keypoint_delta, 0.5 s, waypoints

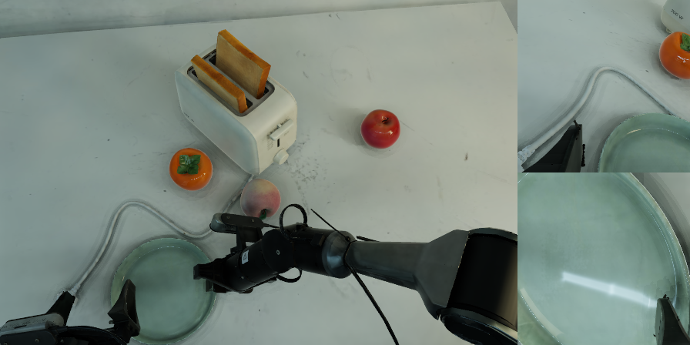R -72 748 161, -52 85 -5, 85 52 7, 20. L -239 641 120, 3 41 91, 95 -30 10, 100. Camera 767, 0 89 45, 100 0 0

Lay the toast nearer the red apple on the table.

R532443503495496501502502503
